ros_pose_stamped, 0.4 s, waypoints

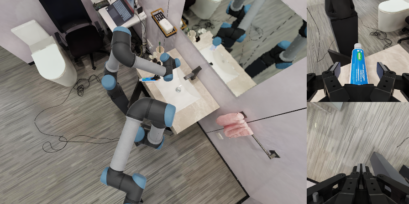R -187 -581 804, 0 0 -100, -40 92 0, 1. L 378 178 626, -71 33 -62, 42 91 -1, 66. Camera 62 -388 1848, 15 25 -96, 86 -51 0
right_pose: {position: {x: -0.1867, y: -0.5811, z: 0.8044}, orientation: {x: -0.203, y: 0.979, z: -0.001, w: 0.000}}
right_gripper: {position: 0.0013}
left_pose: {position: {x: 0.3775, y: 0.1780, z: 0.6259}, orientation: {x: -0.196, y: -0.880, z: -0.091, w: 0.424}}
left_gripper: {position: 0.0658}

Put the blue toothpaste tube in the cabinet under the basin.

right_pose: {position: {x: -0.1867, y: -0.5810, z: 0.8043}, orientation: {x: -0.202, y: 0.979, z: -0.001, w: 0.000}}
right_gripper: {position: 0.0000}
left_pose: {position: {x: 0.3455, y: 0.1935, z: 0.5589}, orientation: {x: -0.184, y: -0.880, z: -0.087, w: 0.429}}
left_gripper: {position: 0.0659}
